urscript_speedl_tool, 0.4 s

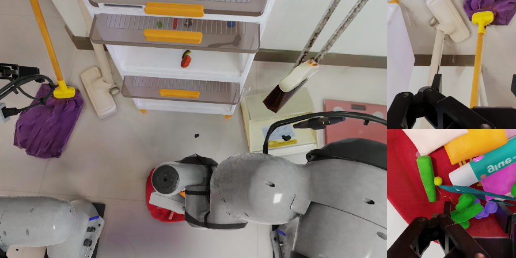R -43 955 159, 7 98 20, -95 1 30, 61. L -438 565 353, 2 86 50, -100 -1 7, 89. Camera 969, 0 94 33, 100 0 0

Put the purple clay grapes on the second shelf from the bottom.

speedl(in_tool([-0.020, -0.001, -0.097, 0.00, 0.00, 0.00]), a=5) # right
rq_move(196) # right
speedl(in_tool([0.000, 0.000, 0.000, 0.00, 0.00, 0.00]), a=5) # left
rq_move(0) # left
